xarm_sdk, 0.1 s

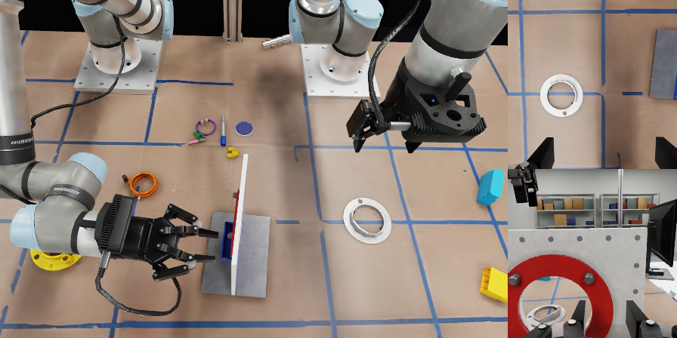R 684 -26 236, 10 99 -6, 99 -10 -2, 38. L 549 264 354, 7 0 -100, 0 -100 0, 88. Camera 850 11 814, -49 6 -87, 2 100 6
right.set_servo_cartesian([684.3, -26.3, 236.0, -162.9, -86.2, 67.3])
right.set_gripper_position(370)
left.set_servo_cartesian([548.9, 263.9, 354.1, -180.0, -3.9, 0.0])
left.set_gripper_position(850)

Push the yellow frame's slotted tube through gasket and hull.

right.set_servo_cartesian([680.5, -46.4, 250.5, -133.8, -85.0, 38.3])
right.set_gripper_position(364)
